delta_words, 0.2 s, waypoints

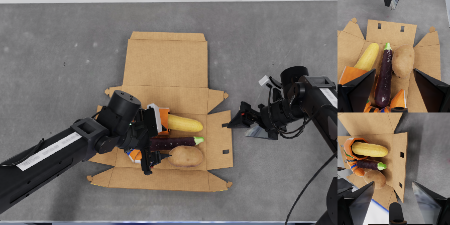R 175 758 337, -64 77 2, 77 64 -5, 65. L -17 746 298, 67 73 15, 16 6 -99, 66. Camera 848, -1 89 46, 100 1 0

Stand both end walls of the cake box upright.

R right 0 tipaway 0 open 1 L left 44 up 11 away 10 tipnear 14 ccw 13 tipright 1 open 1
